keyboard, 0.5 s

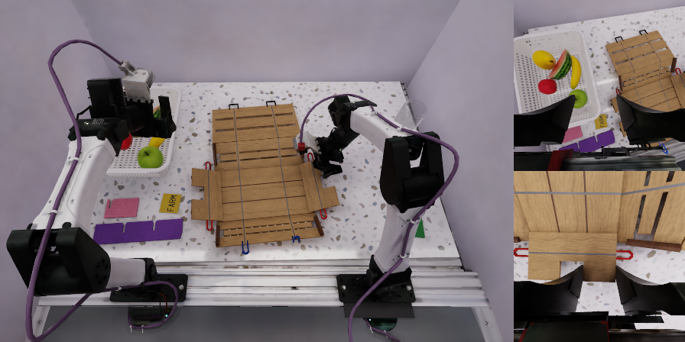R 206 808 480, -43 90 -8, -13 3 99, 63. L -271 624 507, 19 60 78, 98 -6 -20, 87. Camera 850, 0 87 50, 100 0 0

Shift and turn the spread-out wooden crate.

R> a2 s1 x17
